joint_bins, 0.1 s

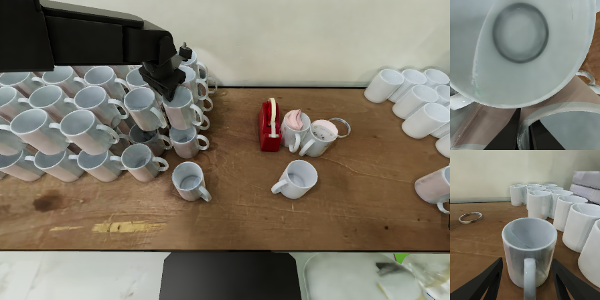R joints 9 73 63 -68 -87 6 -65, 355 -592 86, 99 -9 -14, -9 -100 -1, 57. L joints 84 -29 -113 75 94 13 -64, 635 185 173, 3 5 -100, -56 -82 -6, 8. Torso joints 60. Base. Camera 217 26 593, 50 0 -87, 0 -100 0

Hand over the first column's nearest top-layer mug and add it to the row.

132 136 128 117 125 122 125 149 129 128 128 131 128 131 126 0 128 128 128 128
